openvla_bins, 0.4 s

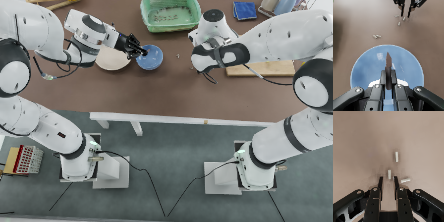R 163 -200 1048, 0 37 93, 23 -91 36, 21. L -104 -272 1006, 76 21 61, 4 93 -37, 11. Camera 923, 0 -37 -93

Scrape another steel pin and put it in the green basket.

128 130 132 128 128 128 58 128 128 128 128 128 128 0
